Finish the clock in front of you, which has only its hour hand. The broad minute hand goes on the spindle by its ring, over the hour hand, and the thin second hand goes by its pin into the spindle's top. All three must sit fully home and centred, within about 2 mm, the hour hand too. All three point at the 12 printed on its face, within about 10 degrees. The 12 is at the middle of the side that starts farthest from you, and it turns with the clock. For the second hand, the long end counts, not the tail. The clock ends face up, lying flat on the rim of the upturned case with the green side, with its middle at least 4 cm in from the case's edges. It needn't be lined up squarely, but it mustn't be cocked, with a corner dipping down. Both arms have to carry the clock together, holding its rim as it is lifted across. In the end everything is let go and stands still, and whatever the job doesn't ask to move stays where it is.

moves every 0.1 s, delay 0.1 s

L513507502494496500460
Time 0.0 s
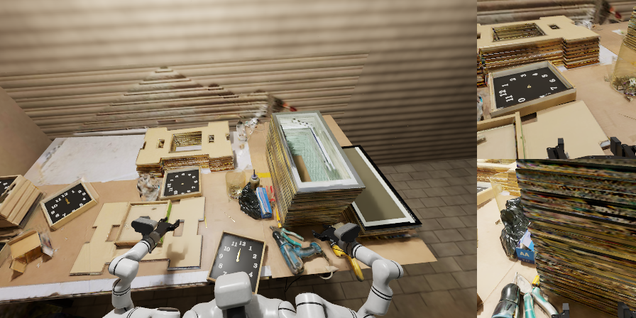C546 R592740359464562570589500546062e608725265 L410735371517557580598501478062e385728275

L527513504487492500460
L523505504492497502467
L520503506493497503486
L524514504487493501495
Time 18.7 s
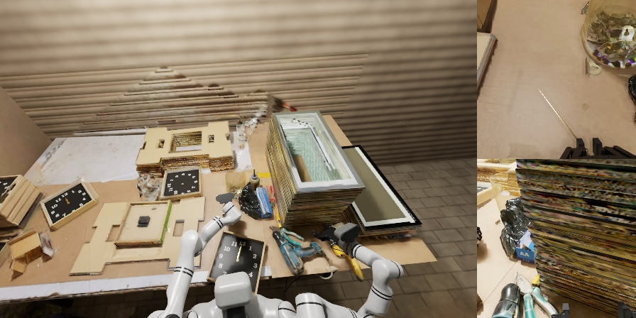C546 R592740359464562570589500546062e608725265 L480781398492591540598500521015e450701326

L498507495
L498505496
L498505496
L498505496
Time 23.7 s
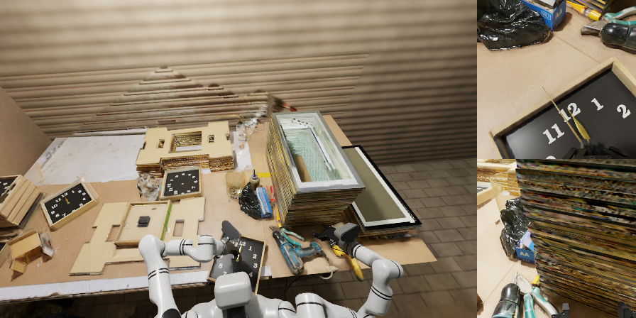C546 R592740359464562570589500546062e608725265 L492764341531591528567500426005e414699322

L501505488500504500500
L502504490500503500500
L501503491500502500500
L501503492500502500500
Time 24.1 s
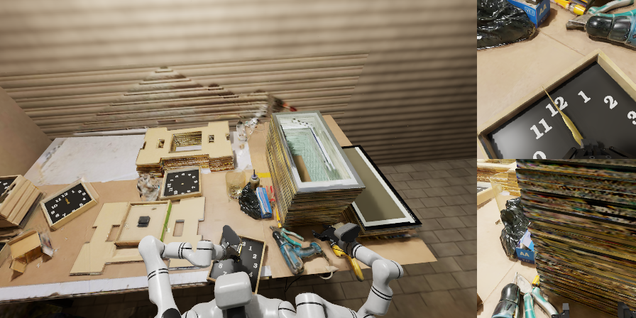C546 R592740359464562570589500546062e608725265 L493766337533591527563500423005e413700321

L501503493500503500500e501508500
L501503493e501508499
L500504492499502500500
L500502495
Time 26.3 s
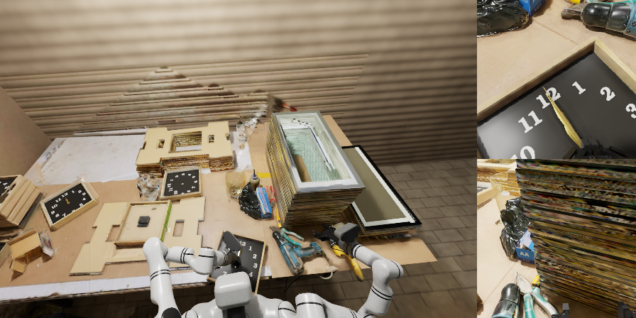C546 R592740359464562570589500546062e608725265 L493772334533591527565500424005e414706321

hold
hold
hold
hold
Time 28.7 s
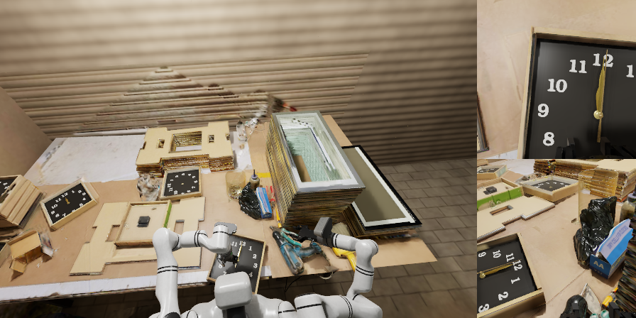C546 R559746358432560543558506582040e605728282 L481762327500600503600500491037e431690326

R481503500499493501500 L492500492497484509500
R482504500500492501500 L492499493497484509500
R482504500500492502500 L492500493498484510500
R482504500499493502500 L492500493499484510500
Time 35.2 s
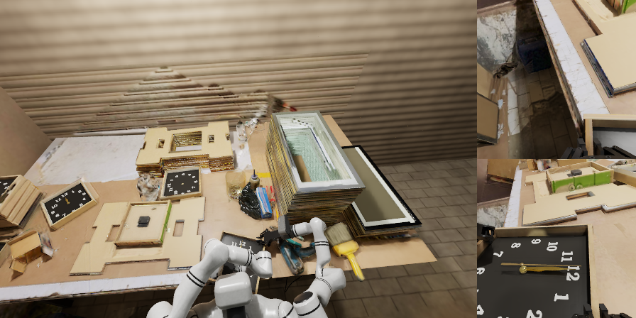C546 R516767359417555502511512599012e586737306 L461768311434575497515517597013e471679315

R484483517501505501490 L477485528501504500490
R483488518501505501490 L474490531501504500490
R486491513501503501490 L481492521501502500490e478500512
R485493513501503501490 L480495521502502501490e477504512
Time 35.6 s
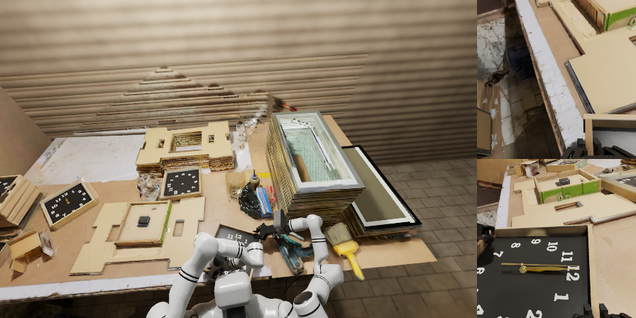C546 R511763364417555507516512598012e584736309 L454764320434575501521516596013e464675318

R483495514501505501490 L476497525501504501490
R480495517501506501490 L472496530501505501490
R484495513501504501490 L479496522
R483494512501503501490 L479495520501502500490e474505509
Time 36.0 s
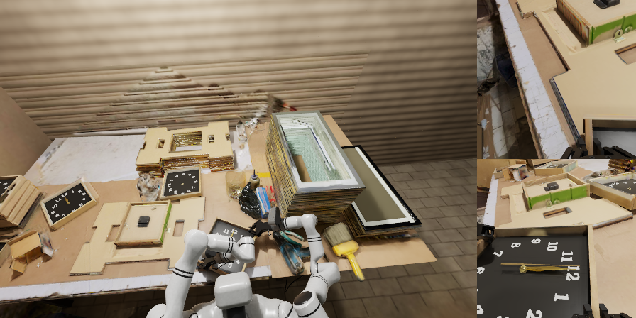C546 R505762369418556513523512597012e581737311 L445763329434575505527517595013e454675321

R480493512501504501490 L474494523501504500490e468506509
R476491513501505501490 L469493527501504501490
R482492509501503501490 L477494519
R481490508501503501490 L477493518502502500490
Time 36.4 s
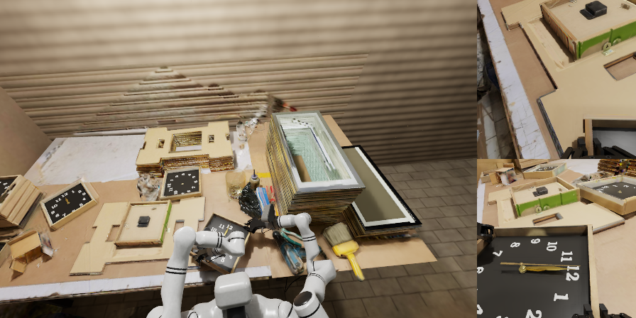C546 R498761374419556517528512595012e578737313 L436762337435575509532517593013e444676323

R478489508501505501490 L472491521502504500490
R473487510502505502490 L467489524502504501490e465499500
R481490507501503501490 L477492517e474504501
R480489505501503501490 L476492515501502500490
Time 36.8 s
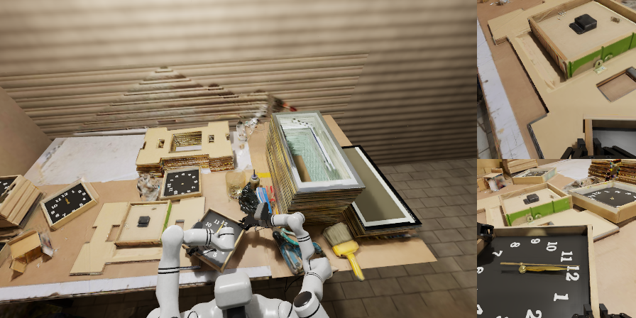C546 R491758377420556523535512593012e574738314 L427759344436575513538517591013e434674323

R476486505501504501490 L471489518501504500490
R471484507502505502490 L466486521502504501490
R480488505502503501490 L477490514
R479488503502503501490 L476491513502502500490
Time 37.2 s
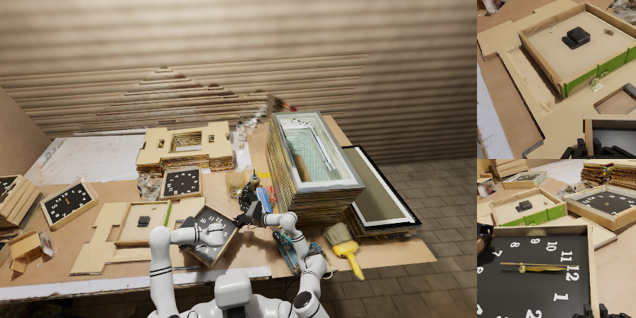C546 R483754378422556528540512591012e570737317 L417755349436575517544517588013e423672320

R475487504501504501490 L471490517501504500490e469500491
R469484504502505502490 L464487519502504501490e466500488
R478488502502503502490 L475492512
R477489502502502502490 L475493512502501500490
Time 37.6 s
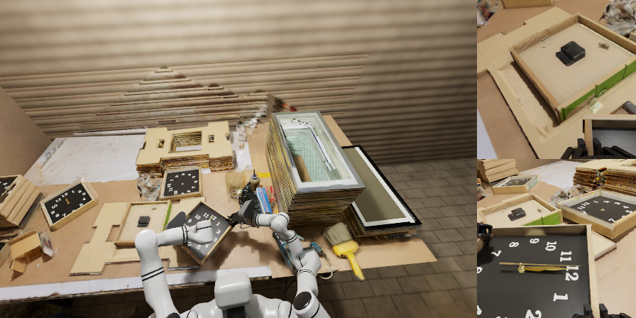C546 R475751380424556533546511588012e564737319 L407752355438575522550517585013e414671316

R473489503501504501490 L470492517501504500490
R467487503502505501490 L463491518502504500490
R477490501502502502490 L474493512
R476492501502502502490 L474495511502501501490
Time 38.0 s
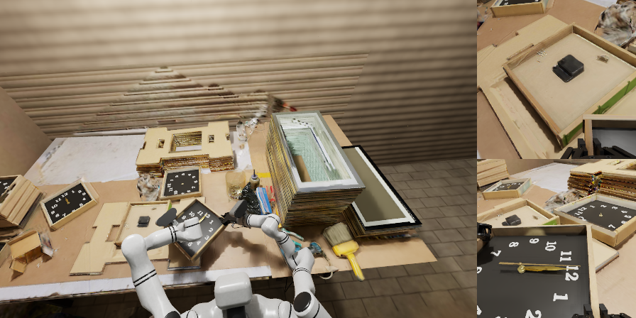C546 R466749381426556537551511585012e558736321 L397750360440576525555516582013e406670311

R471493501501504502490 L468496516502503501490
R464492500501505502490 L461495517502504501490
R475492499501502502490e491492507 L474495510e483504489
R475493499501502502490e492491507 L474496510502501501490e485505489
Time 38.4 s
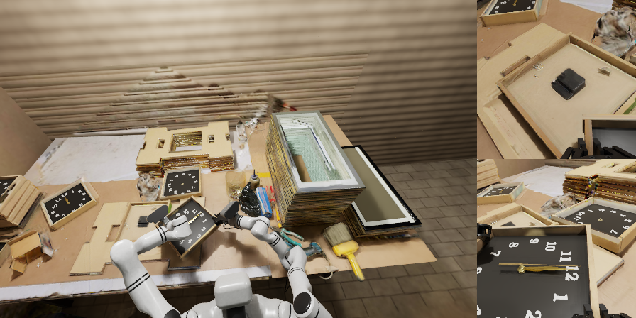C546 R456749381429556542558512581011e549735322 L386750365441575529561517578013e398669305

R471494501501504501490 L469498516501504500490
R463494500502505501490 L461497517502504500490
R462494498502504502490 L460497516502503501490
R462495498502504502490e477487505 L461497516502504501490
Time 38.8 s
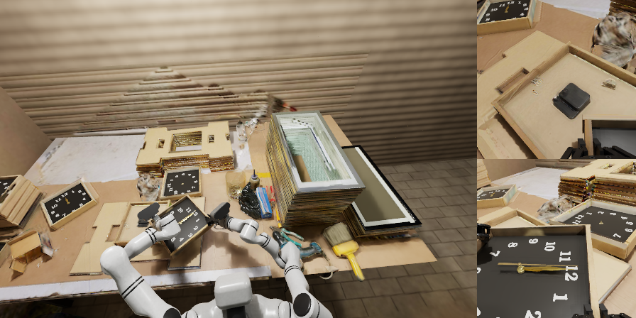C546 R446749382433557548564511576011e543732324 L375750370444576534566516573012e393670300

R462494498502504502490e478483507 L461497516502504501490
R462492499502504501490 L462497516502503500490
R461492499502504502490 L461496517502504500490
R461493496502503502490 L461497514501503501490
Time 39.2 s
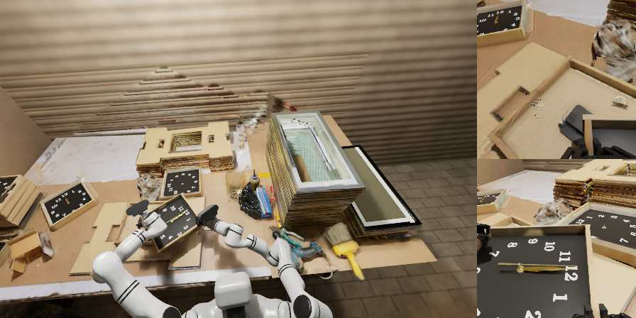C546 R434750382437556554570511571011e532726325 L361750377447576539572516567012e389672296

R460494496501504502490e471476501 L461497514501503501490
R461494497501504501490e471471501 L462497515502504501490e492513496
R465491499503502501490 L467498514502503500490e492514497
R474493498502501501490 L476499510
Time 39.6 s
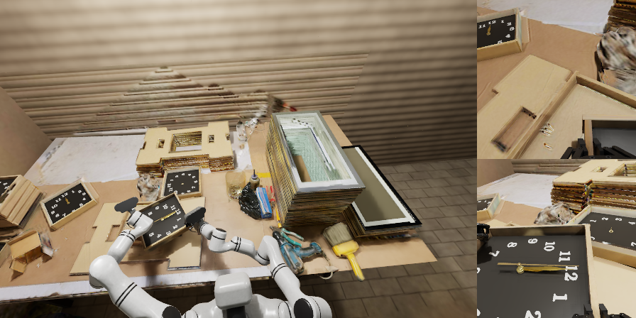C546 R421749382441556558575511565011e521718324 L349750383450575543577516561012e387675294

R477497496 L479502505501499500490
R479498499501500502490e487482498 L480501506
R480499498e488481499 L481501505501500501490
R483496500 L485500505
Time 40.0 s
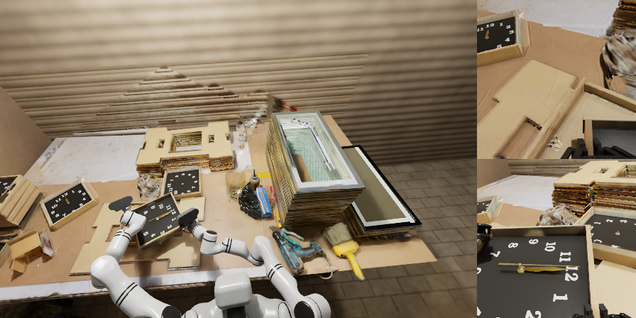C546 R415751382442556559576511564011e515713321 L342752384451576543578516561013e386678295

R485495500 L487498505
R487497498 L488499503
R488497497 L489499502
R488497497e492488497 L489499501501500500490
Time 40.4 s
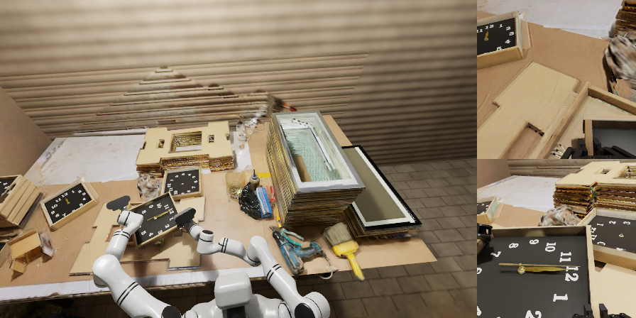C546 R412751383442556560576511564011e511709320 L340752385451576543578516561013e386680296

R487497497501499501490e491487496 L489499502
R488495499 L490498503
R491495499 L492497503
R493497497 L495498501
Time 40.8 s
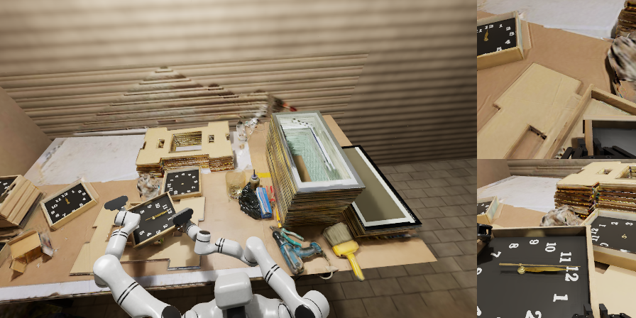C546 R410751383443556560577510563011e509707319 L337753386452576544578515560013e386681296

R494497497 L496497501
R494497497 L495497500
R494497497 L495497500
R494497497 L496497501
R494496497 L496496501
R494496497 L496496501
R494496497 L496496501
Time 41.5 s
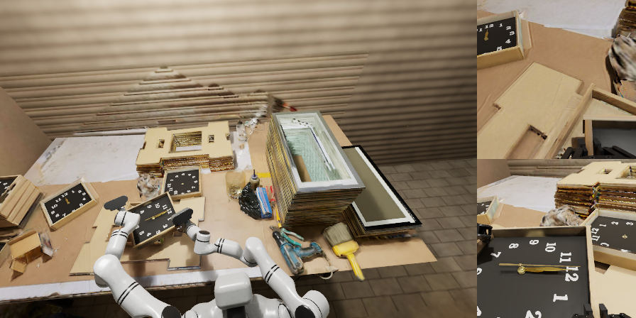C546 R409751383443556560577510563011e508706318 L337753386452576544578515560013e386682297

R493497499 L495497503
R492498501 L494498505
R493498500 L494498504
R494498498 L495499503
R494499497 L496499502
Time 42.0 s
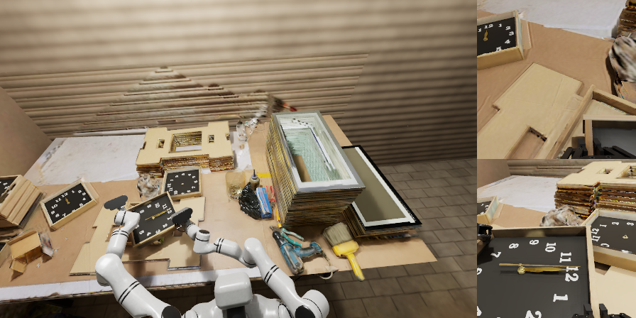C546 R409752384443556560577510563011e507706317 L337754387452576544578515560013e387682297

R494500497 L496500501
R494501497e499495500 L496500501
R494501497e499495500 L496501501
R500500500500500500490 L500500500500500500490
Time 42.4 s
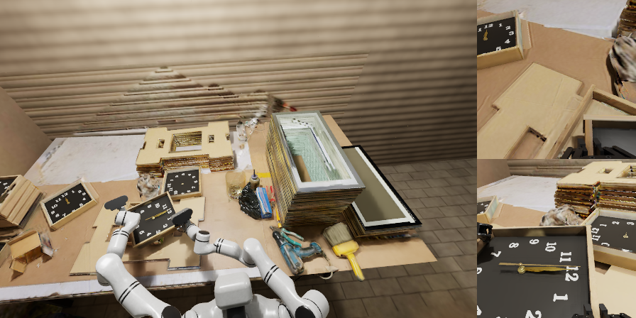C546 R409753384443555560577510564012e507706317 L336754387451576544578515561013e387683298

L500500500
hold
hold
R498500499500500501524 L499499500500500500521
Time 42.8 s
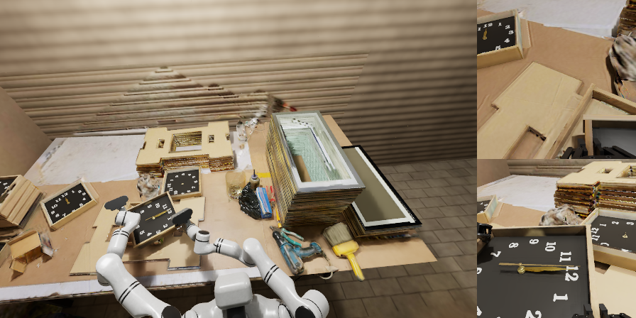C546 R409753384443555561577509564011e507705318 L336755387452576544578515560013e387683298

R498500499500500501524 L499499500500500500521
R498499499500499500519 L499499501501500500517
R497499499
R497498499
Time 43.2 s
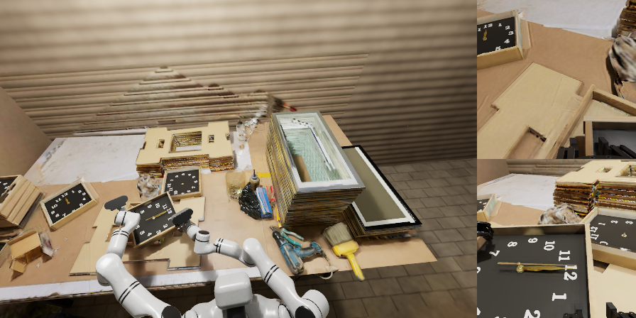C546 R409754384444556561577509563033e507705318 L336754387452576544578515560032e386683298

R496498499
R496498498
R496482498 L499484499
R496466498 L500468499
R503452492501499502528 L507454494501499500529
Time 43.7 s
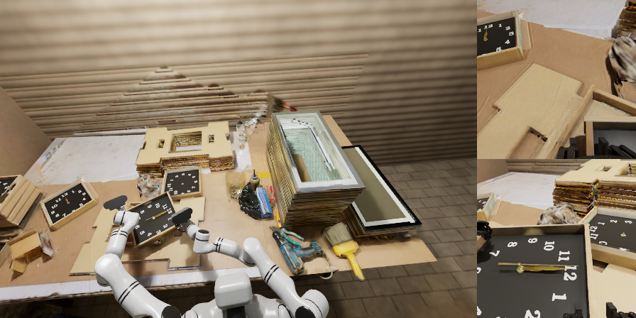C546 R409748384444557560577509563033e508702319 L336749386452576544579515560032e387680296

R511449484501500502528 L516451487500499500529
R509467491501500501518 L512469490500500501519
R503486500 L503487498
R498498500
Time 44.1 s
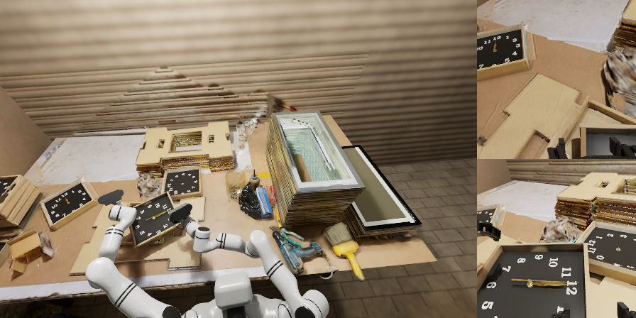C546 R413736380444556561577509563061e512697323 L340737383451575544578515561061e387673293

R497498499
R497498499
R496497499
R497497499
R497497499
R496497499
R497498499
R497498499
R496498499
R497498500
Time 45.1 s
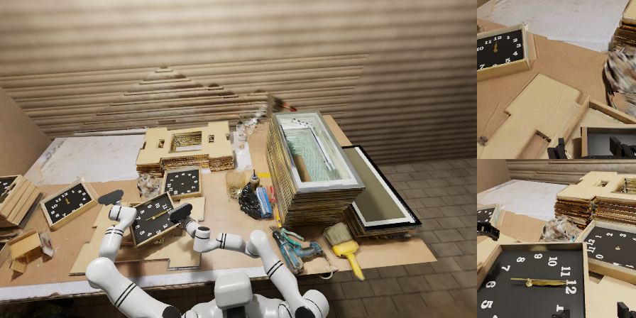C546 R413736380444556561577509563061e512697323 L340737383451575544578515561061e387673293

R497497499
R496497498
R496498499
R497498499
R497497499
R496497499
R497498499
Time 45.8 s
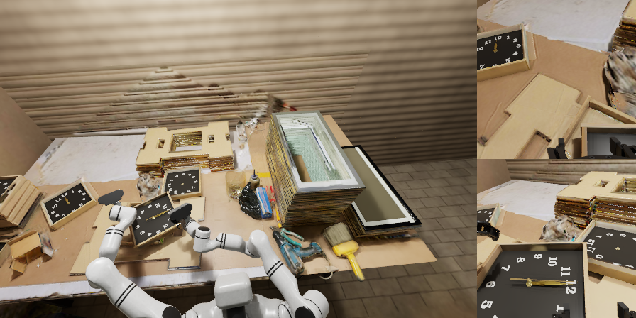C546 R413736380444556561577509563061e512697323 L340737383451575544578515561061e387673293

R497498499
R496498499
R497498499
R497497499
R496497499
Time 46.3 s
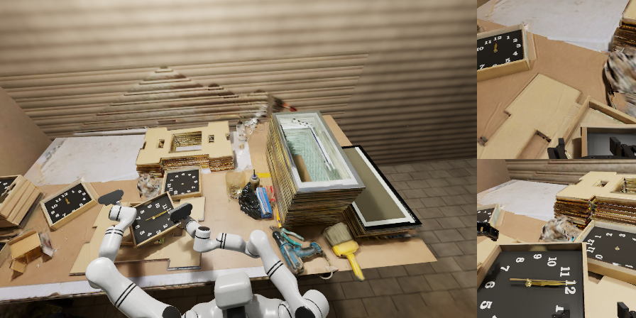C546 R413736380444556561577509563061e512697323 L340737383451575544578515561061e387673293

R497498499
R497498499
R496497499
R497497500
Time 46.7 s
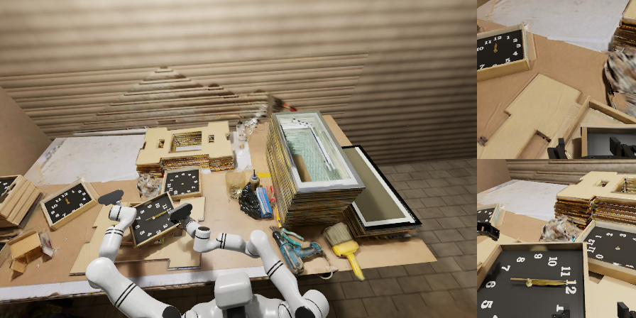C546 R413736380444556561577509563061e512697323 L340737383451575544578515561061e387673293

R496497499
R496498498
R496498498
R496498499
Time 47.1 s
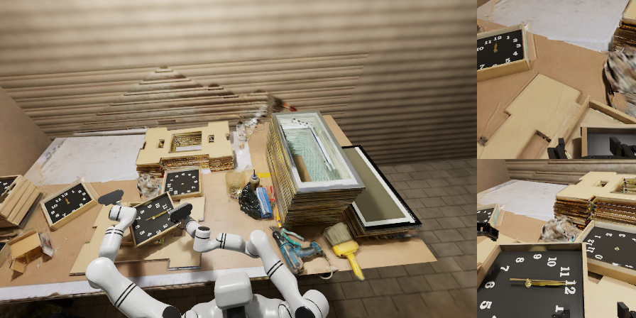C546 R413736380444556561577509563061e512697323 L340737383451575544578515561061e387673293

R497498499
R497498499
R497498499
R497498499
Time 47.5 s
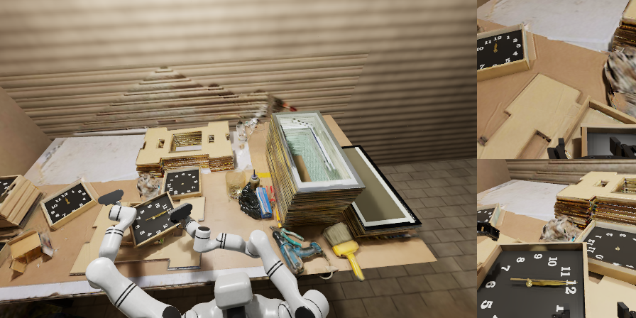C546 R413736380444556561577509563061e512697323 L340737383451575544578515561061e387673293

R497498499
R497497499
R497497499
R497497499
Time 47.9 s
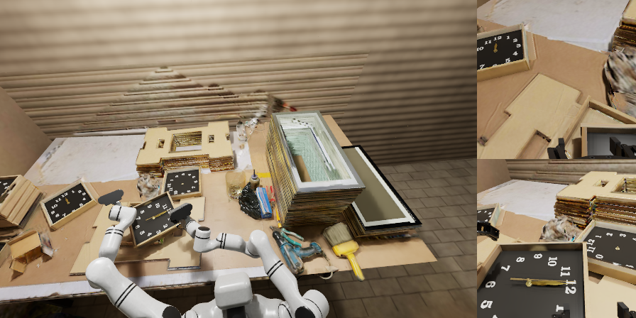C546 R413736380444556561577509563061e512697323 L340737383451575544578515561061e387673293

R496497499
done
